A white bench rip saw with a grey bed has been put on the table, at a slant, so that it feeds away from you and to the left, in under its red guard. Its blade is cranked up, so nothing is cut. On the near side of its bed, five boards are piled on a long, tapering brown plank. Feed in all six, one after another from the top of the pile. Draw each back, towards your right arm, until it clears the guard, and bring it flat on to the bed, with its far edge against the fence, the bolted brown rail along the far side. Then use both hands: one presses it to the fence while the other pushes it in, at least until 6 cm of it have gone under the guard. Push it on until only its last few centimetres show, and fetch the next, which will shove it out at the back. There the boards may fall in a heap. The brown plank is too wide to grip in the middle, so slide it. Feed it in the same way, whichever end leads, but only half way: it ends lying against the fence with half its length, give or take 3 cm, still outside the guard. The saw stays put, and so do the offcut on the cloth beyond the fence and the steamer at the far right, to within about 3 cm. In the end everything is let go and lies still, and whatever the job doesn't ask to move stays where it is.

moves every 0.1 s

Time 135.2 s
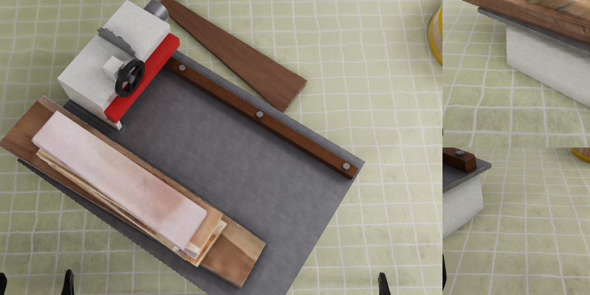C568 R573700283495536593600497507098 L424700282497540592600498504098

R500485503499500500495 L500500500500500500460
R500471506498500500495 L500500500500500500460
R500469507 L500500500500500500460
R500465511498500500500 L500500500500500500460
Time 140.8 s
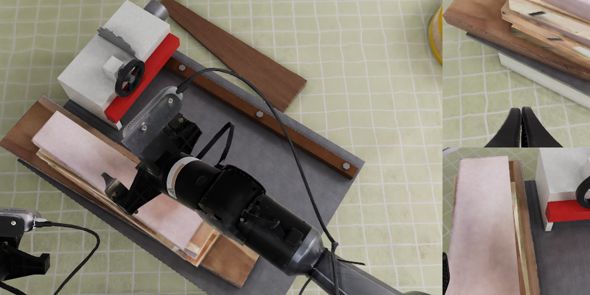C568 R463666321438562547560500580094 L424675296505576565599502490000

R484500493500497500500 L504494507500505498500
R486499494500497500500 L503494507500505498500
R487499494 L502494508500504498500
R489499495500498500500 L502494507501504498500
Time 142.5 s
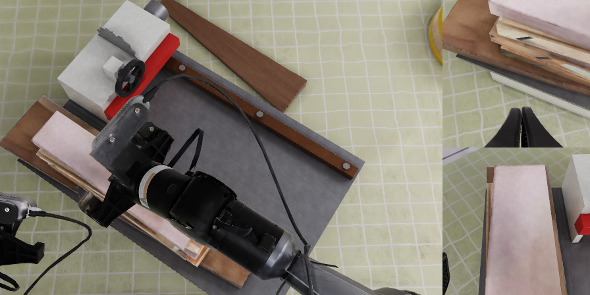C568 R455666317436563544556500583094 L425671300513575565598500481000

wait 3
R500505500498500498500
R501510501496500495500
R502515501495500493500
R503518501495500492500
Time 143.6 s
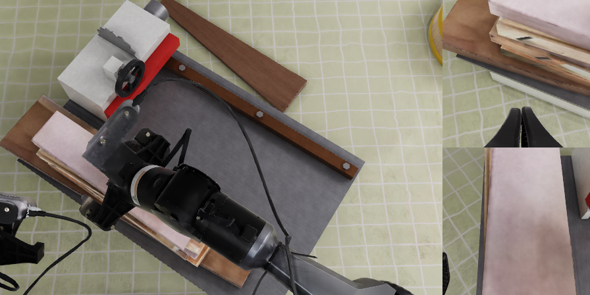C568 R455674316443574537554500584094 L425671300513575565598500481000

R502508503
R502507503499501498500
R502508503
R503511503498501498500
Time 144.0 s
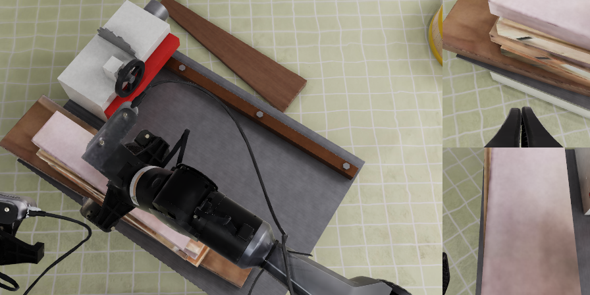C568 R455676316444575536554500584094 L425671300513575565598500481000

R503511503498501498500
R503510503498501498500
R503508503
R504505503
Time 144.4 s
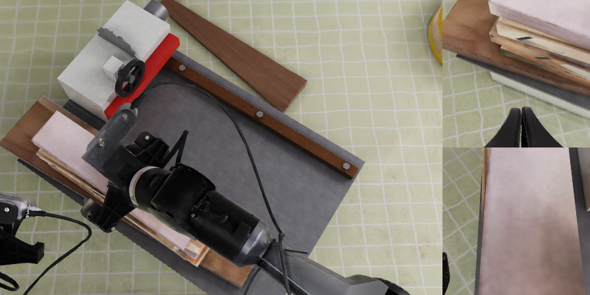C568 R455678316445576535554500584094 L425671300513575565598500481000

R503503503
R503502503
R503501503
R503501502
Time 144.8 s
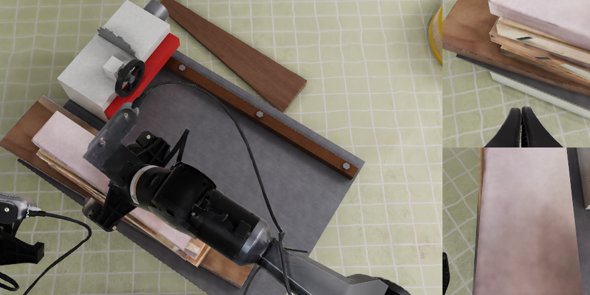C568 R455679316446576535555500584094 L425671300513575565598500481000

R502501501
hold
hold
hold
R500501500500500500460
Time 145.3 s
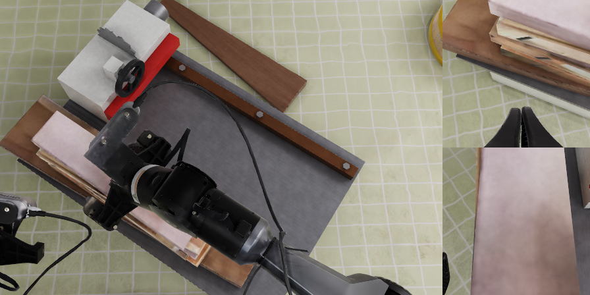C568 R456679317446576535555500584086 L425671300513575565598500481000

R500501500500500500460
R500500500500500500468
R500500499500500500485
R500500499500500500485
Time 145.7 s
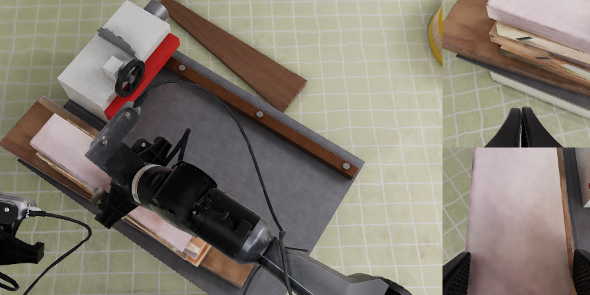C568 R456679317446577535555500584063 L425671300513575565598500481000

R500501499500500500485
R504490497
R509479495
R522481489
R532483483
R538486482
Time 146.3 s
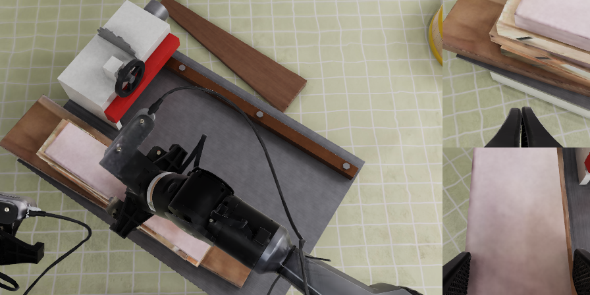C568 R464678312449579533555500584063 L425671300513575565598500481000

R525486489503499504490
R525487501503499504490
R530488509503499504490
R536489513503499504490
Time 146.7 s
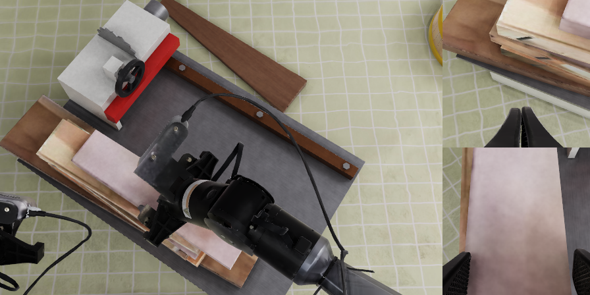C568 R475678310449580532554501584063 L425671300513575565598500481000

R533490523504500504490 L508500507499501500500
R527491531504500504490 L516499514499502500500
R523492537503500504490 L520499519499502500500
R515491528503499504490 L512498516
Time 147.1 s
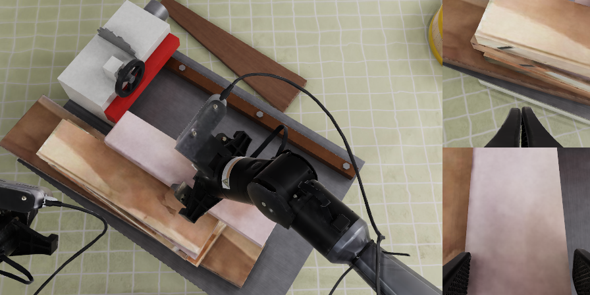C568 R486678319448579533555501584063 L430671304516577562597498477000

R514493528503499503490 L515497519500500501500
R515494532503499503490 L522496524499501502500
R518495536503499502490 L527496528499502502500
R514494529502500502490 L519497522
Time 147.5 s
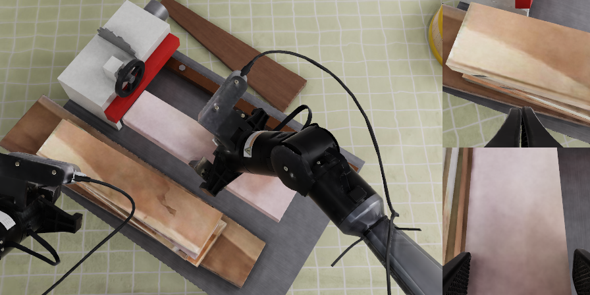C568 R492679329447578533554501584063 L438672310517580558597499474000

R513499528 L520497523500501501500
R512503529 L525495526500502501500
R513507532502499502490 L530495530500503501500
R511514529502499502490 L531496531499503501500
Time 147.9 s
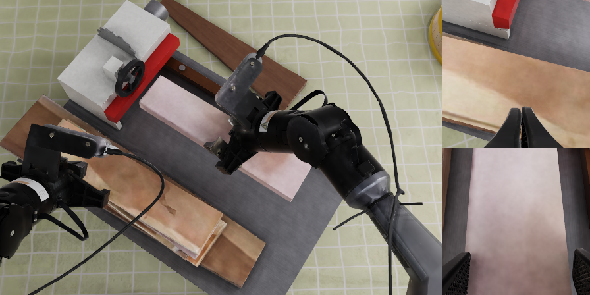C568 R497684337447578532554502584063 L447672319518582555596499471000

R506519524503499502490 L531497531498503501500
R500520519503500502490 L530497528498502502500
R497523516503500502490 L529499525497501502500
R497522513503501502490 L525500522496501502500
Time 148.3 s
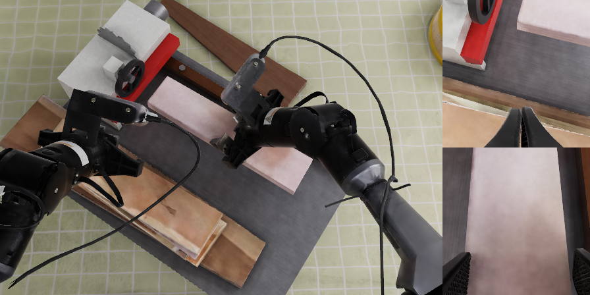C568 R498693342446578531553502585063 L458672329519584551595499468000

R497518512503501502490 L521500519496500502500
R497513511503501502490 L517500515497500502500
R497505510503501502490 L510500508
R497502509503501502490 L508500507498500502500
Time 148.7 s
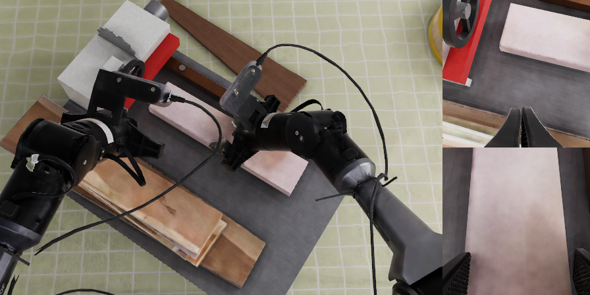C568 R498700343446578531553502585063 L463672334518586547594498467000

R496502509503501502490 L508499507
R496502509503501502490 L508499507
R496503508502501502490 L507499506499499502500
R495502507 L506499505
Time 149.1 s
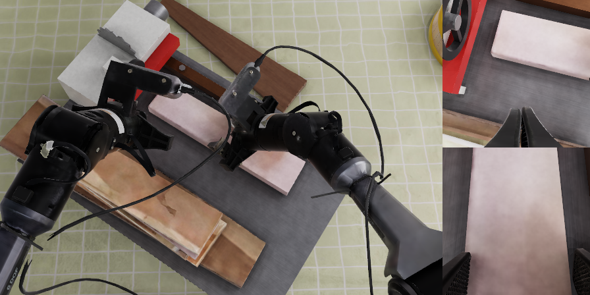C568 R497703344446578532553502585063 L466673336517587545594499467000

R495501507502501502490 L506499505499499502500
R495501507503501502490 L506499505
R496501506 L505498504
R497501505 L503498502
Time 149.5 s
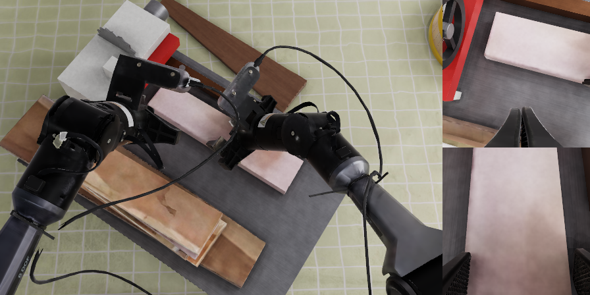C568 R496703345445577533554502584063 L468673338516588544595499467000

R497501504 L501498500
R497501504 L499498499
R497500504 L499498499
R498501504
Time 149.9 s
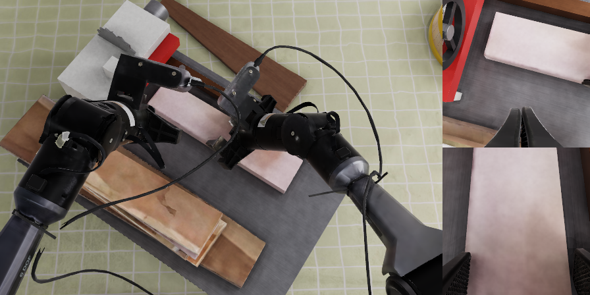C568 R496703346445577534554502584063 L468673338515588545595500468000

R498501503
R498501502
hold
hold
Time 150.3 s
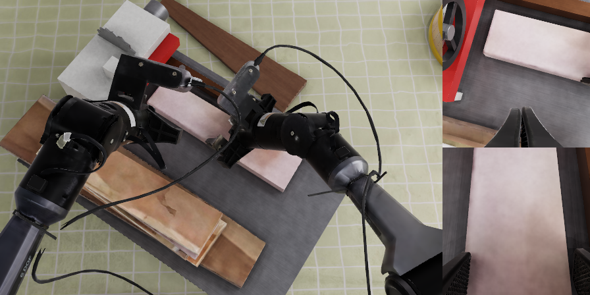C568 R496703346445576535554501584063 L468673338515588545595500468000

hold
hold
hold
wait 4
R501499500499500499514
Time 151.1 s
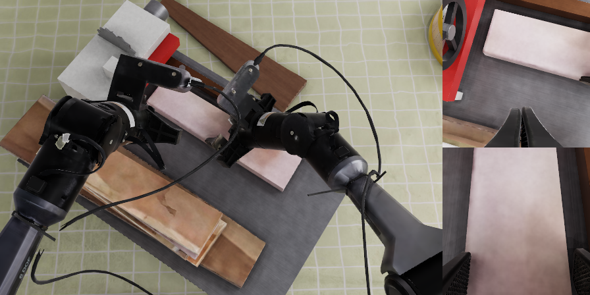C568 R496703347445576535554501584064 L468673338515588545595500468000

R501499500499499499510
R507487495499499498506
R513473490499499498500
R524474483497500495500
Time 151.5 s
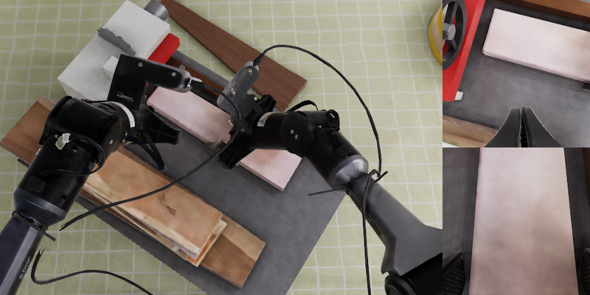C568 R497702345446578532554503584073 L468673338515588545595500468000

R534479480497501493500
R539488478496501491500
R541496475495501490500 L508507499498500500500
R542498473494501490500 L516513498496499500500
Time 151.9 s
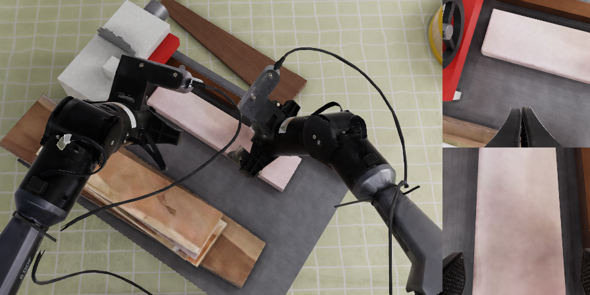C568 R508698338453584529554502584073 L469673337515588545595500468000

R541497474494501490500 L520518497495498500500
R535496478495501492500 L525526497494497500500
R528496482497501493500 L529529497493497500500
R522497486498501495500 L527528498494497501500
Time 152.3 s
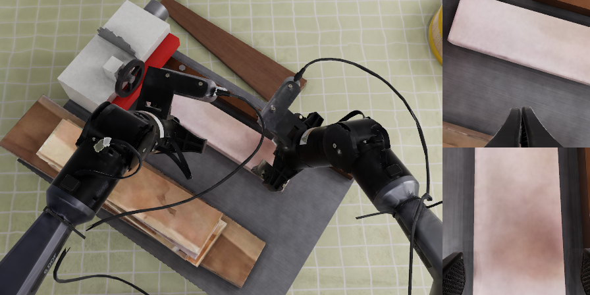C568 R517698332460588524555502583073 L478680335514591539595498470000

R520497487498501495500 L529529498494497501500
R521496488498500495500 L530528498494497500500
R519496488498500496500 L527524499495497500500
R520497488498500496500 L526528498495498500500
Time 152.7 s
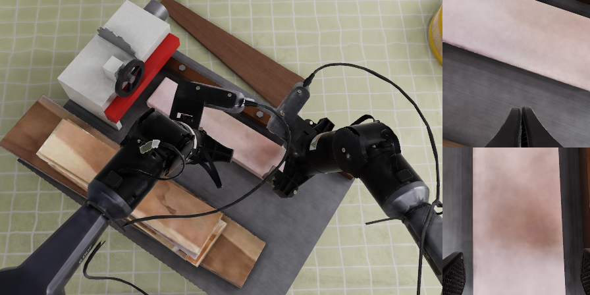C568 R522698329464590522556502583073 L486689333512594533596497473000

R521498487498501495500 L525532498495498501500
R518498489498500496500 L520526499496499501500
R518500489498500496500 L518527500497499500500
R519502488498500496500 L517528500498500500500
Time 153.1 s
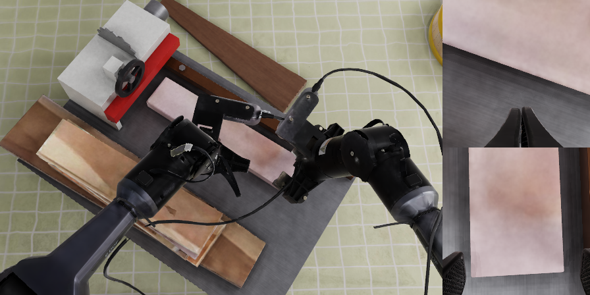C568 R526699326466592520557503582073 L492698331510596527597497475000

R515501490499500496500 L513521502
R516501489499500496500 L507518501
R517501489499500496500 L503516502
R516504490499500496500 L504511507
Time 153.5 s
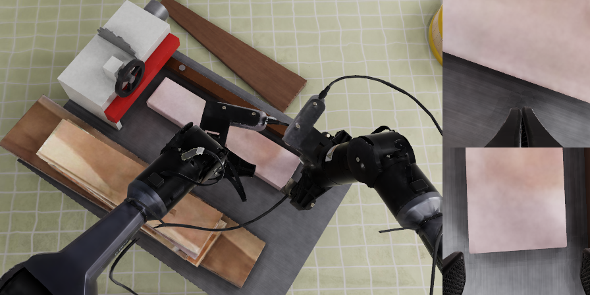C568 R530701324469593518557503582073 L494703330510596526597497474000

R513506492499500497500 L506508510
R510507494 L509505514
R508505496 L510502516
R506503498 L508501514
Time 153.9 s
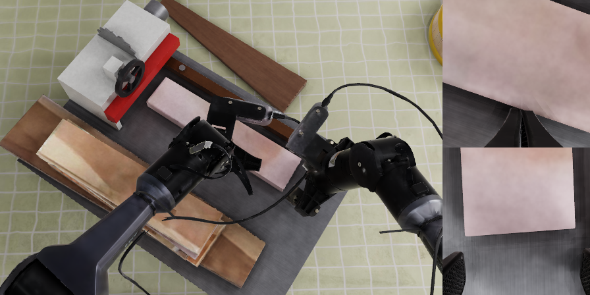C568 R532704322471594516557504582073 L497704334511596527597497475000

R505500499 L504502509
R505499500 L503502509
R505499500 L504502510
R505499499 L504502511
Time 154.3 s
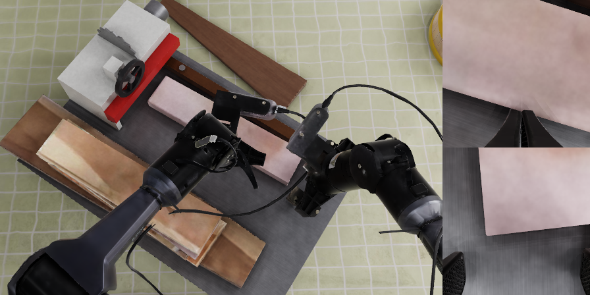C568 R532705322471594517557503582073 L498704336510596527597497475000

R504500499 L505502511
R504500499 L504502510
R504499499 L503502507
R504498498 L502502505
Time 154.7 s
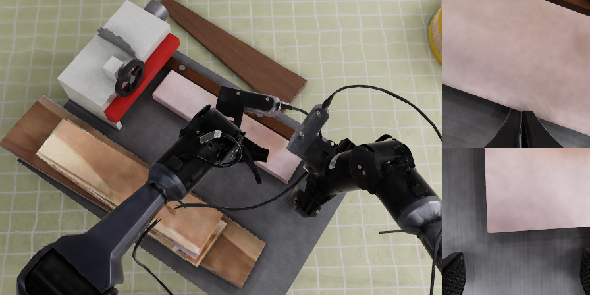C568 R532705322471594517557502582073 L499704337509596526597498475000

R504498498 L502501505
R504499498 L502502505
R503498498 L502502505
R502499499 L502501505
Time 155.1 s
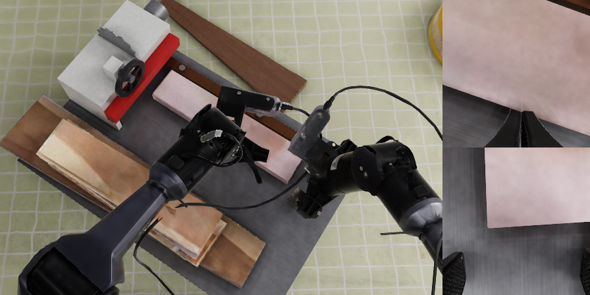C568 R533705322471594517557502582073 L499704337509596526597498474000

R501499499 L502501505
R501499500 L502500504
L502500504
L502499504
L502499504
L502499503
L502499503
L502499503
L502499503
L502499503
L502499503
L502499502
L502499502
L502499502
L502499503
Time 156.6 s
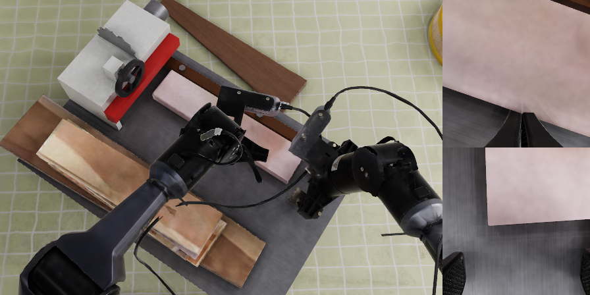C568 R533705322471594517557502582073 L499705337509596525597498474000

R498499506500500499460 L501498502
R495499511500501499460 L501496501
R492500514499501499460 L501496502
R489503514497502499476 L501497502
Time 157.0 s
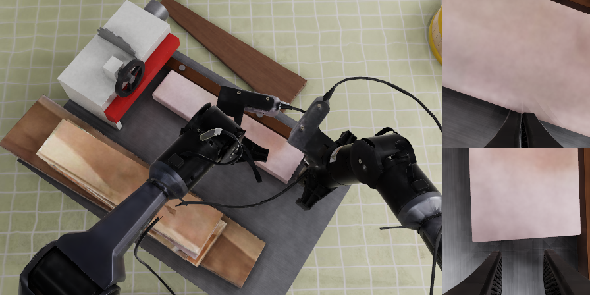C568 R532703326472594520557500582021 L499705337509596525597498474000

R487505511497502499489 L498496504
R485505509497501499500 L494496506
R483504509 L490496509
R481502510 L487496511
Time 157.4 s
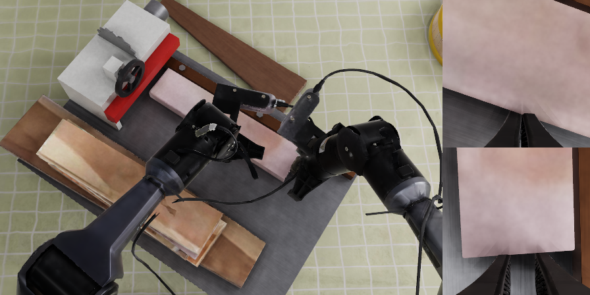C568 R529704329474595517557501582015 L497705338509597524597498474000

R479501511 L486496511
R479501511 L486496511
R479501511 L486495511
R480502510 L486494511
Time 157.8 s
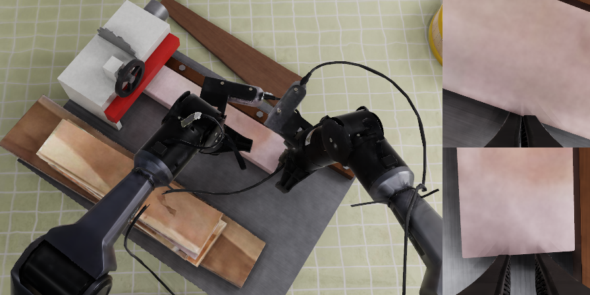C568 R525704332475595517557501582015 L492706341509597524597497475000

R480501511 L486494511
R479501511 L486494511
R479501511 L486494512
R479502511 L486494511
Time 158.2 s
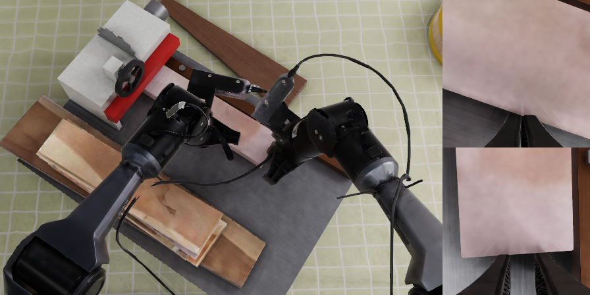C568 R520704335474595517557501582015 L487706345509597524597497474000

R479502511 L486494511
R480502510 L487494511
R480502510 L487492510
R480502510 L488490510
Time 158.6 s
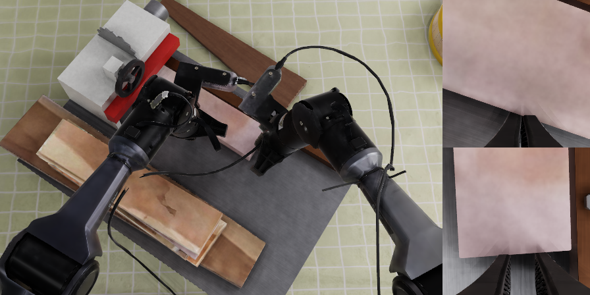C568 R515704339474595517557501582015 L482705348509597524597497475000

R478502511501501503500 L487485502
R476502513503501505500 L487480494
R468502518505501509500 L490470487505501498500
R461502524507501512500 L491461481506502498500
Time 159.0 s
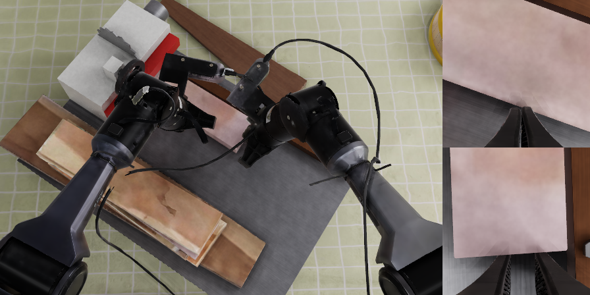C568 R509705344470593521557500582015 L478699351512594531597496475000

R464501521506501512500 L493467479504503500500
R462501520507501512500 L490471476502503502500
R460501522508501513500 L489472473502503502500
R461500521508500513500 L489474473502503503500
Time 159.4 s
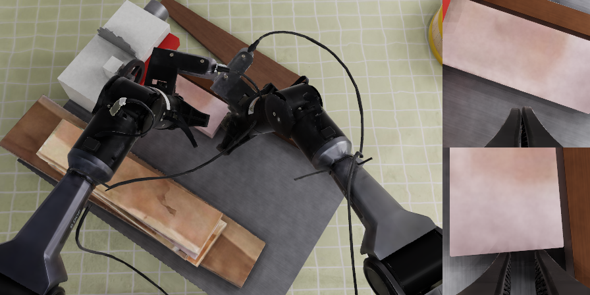C568 R498705351460587529558500581014 L476688348515591539596496473000

R460500522508500513500 L486473471503503502500
R458500524508500514500 L483472468503504502500
R462500521507500513500 L484477469502503502500
R466502518505500509500 L478483465502502502500
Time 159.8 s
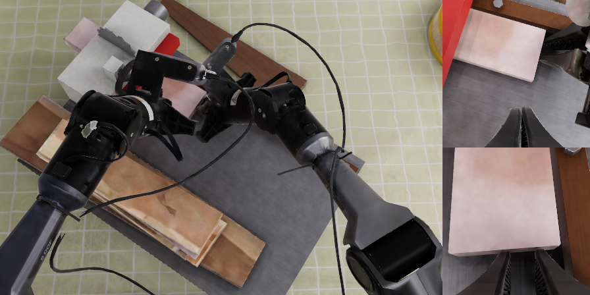C568 R487705359449578536558500581014 L473677343518586547595497469000

R469501515503500507500 L472489461502502502500
R472503513501500505500 L469493461501501502500
R476502511500501504500 L466496461501501502500
R479502509 L465499459501500501500
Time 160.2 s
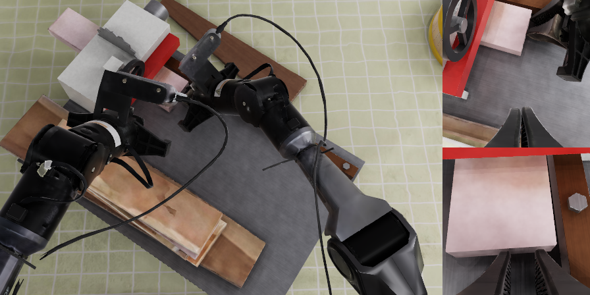C568 R479705364445574539558500582014 L464672334518582554595500468000

R481503507 L466502458500500501500
R490490498 L466503458499499500500
R498478489 L466505458498498500500
R501479489 L476506466497499500500
